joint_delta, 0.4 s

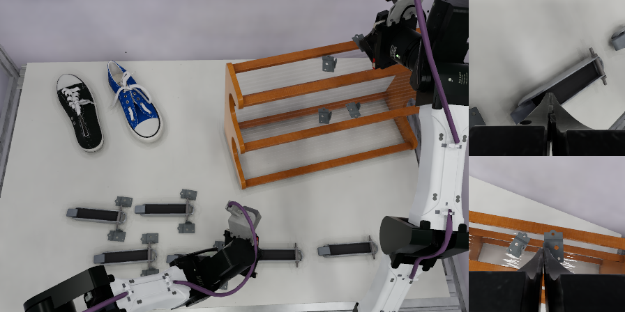R joints -7 119 146 -54 -26 -14, 535 -302 376, 84 34 -41, 38 -92 1, 2. L joints -66 105 48 20 -13 -40, 198 -101 34, 52 -62 -58, -46 -78 42, 0. Camera 7 2 1003, 41 -5 -91, -4 -100 4

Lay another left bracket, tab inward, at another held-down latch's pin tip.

R500501495503497502498 L499505500487498501500
